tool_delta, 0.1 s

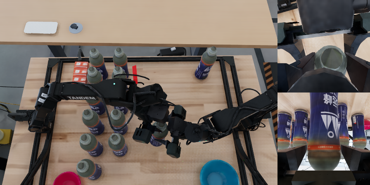R 68 823 224, -83 52 19, -22 -1 -97, 75. L 69 760 224, 59 77 -24, -38 -1 -93, 39. Camera 1018, -1 91 42, 100 1 0

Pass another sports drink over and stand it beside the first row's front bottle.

R504500492500501499503 L503500497501502500461
